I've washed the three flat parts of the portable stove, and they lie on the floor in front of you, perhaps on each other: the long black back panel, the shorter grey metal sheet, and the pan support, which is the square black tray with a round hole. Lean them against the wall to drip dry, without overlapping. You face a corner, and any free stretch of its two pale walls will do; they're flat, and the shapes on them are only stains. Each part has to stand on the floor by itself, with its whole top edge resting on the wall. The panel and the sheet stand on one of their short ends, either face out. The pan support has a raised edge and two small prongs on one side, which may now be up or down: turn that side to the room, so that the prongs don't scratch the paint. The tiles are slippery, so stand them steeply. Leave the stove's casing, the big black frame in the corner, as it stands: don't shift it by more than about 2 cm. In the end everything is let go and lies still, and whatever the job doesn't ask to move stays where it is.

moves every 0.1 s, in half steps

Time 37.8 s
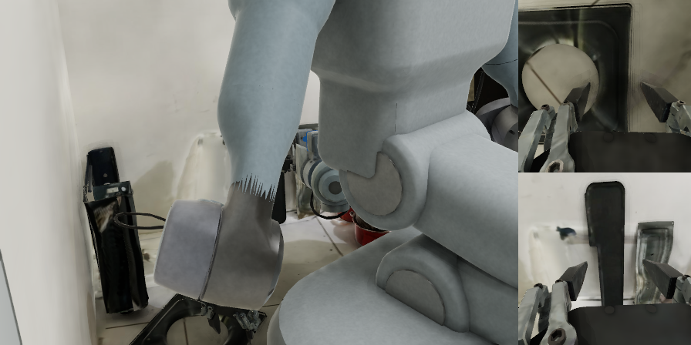C526 R514638565471519594595501530077e622594491 L487692457510596526592501461068e492578357

L498514498
L498514500
L498510502e522510507
L500510502e526512507
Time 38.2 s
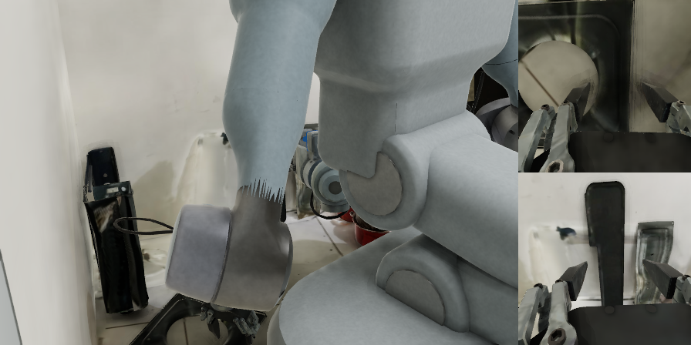C526 R514638565471519594595501530077e622594491 L487694457510596526592501461068e494580358

L500510500
L498506498
hold
hold
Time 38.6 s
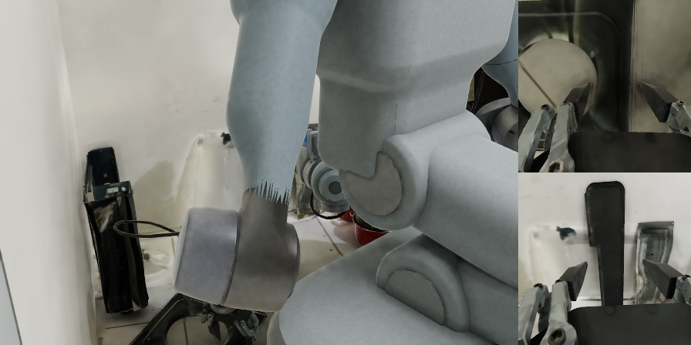C526 R514638565471519594595501530077e622594491 L487695456510596526592501461068e496580359

hold
L498500502498498502460
L498500504498496502460
L500498506500498500460
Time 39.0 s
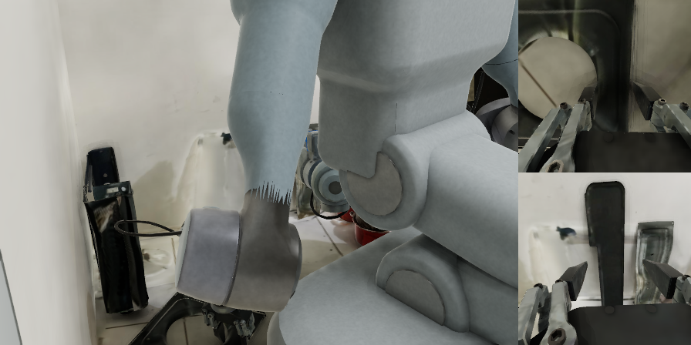C526 R514638565471519594595501530077e622594491 L487695456509596525593501463045e497581359

L500498502500500500460
L498494502500500500460e514504501
L500490502500500500460e520504501
L500478504
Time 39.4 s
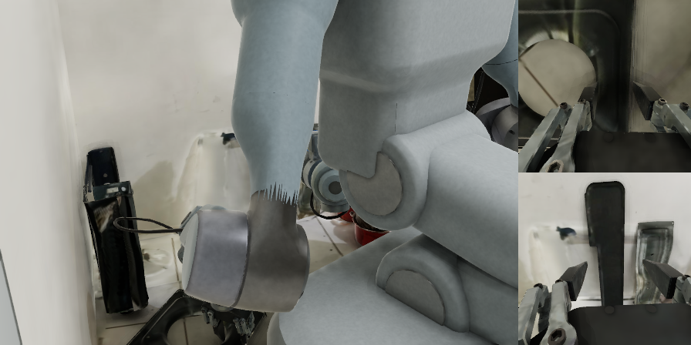C526 R514638565471519594595501530077e622594491 L487694456510596525593500462045e498581359

L500470502
L498442502
L498418500e515482477
L498442506e519490487
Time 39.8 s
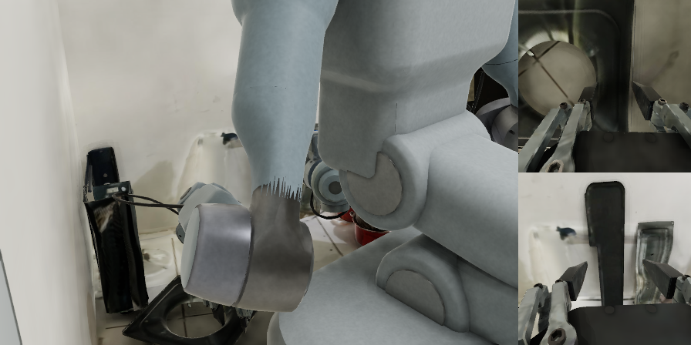C526 R514638565471519594595501530077e622594491 L487684456510597524592500462045e499578356

L500478508
hold
hold
hold
hold
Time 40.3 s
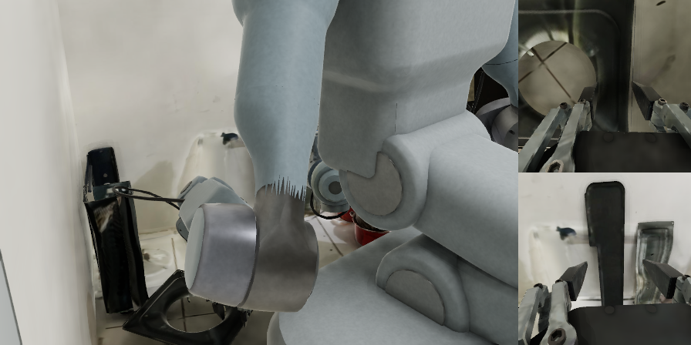C526 R514638565471519594595501530077e623594491 L487681457510596525593501462045e500578355

R497488490500486498500 L507472512512504493490
R493474478500474496500 L517446525523508487490
R499478480498478498500 L509454516518506491490
R493474478498476498500 L513454519519506489490e519486485
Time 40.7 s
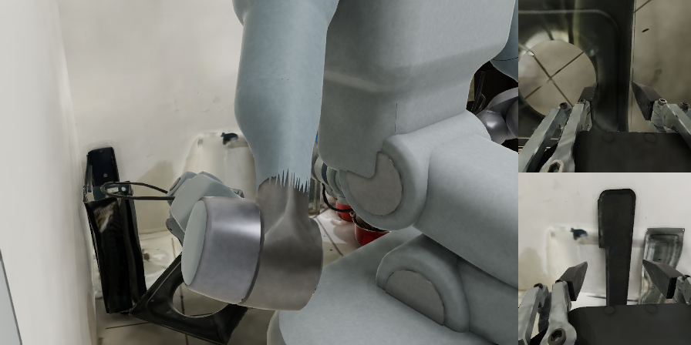C526 R513634561457520588590499544077e630589496 L490673461518591537591499458045e500574352

R491470476498472496500 L519442523525510485490e519486483
R497476482500478498500 L511452521521506489490
R495472478500478500500 L509454516519506489490
R493470474498472498500 L519444523523510485490
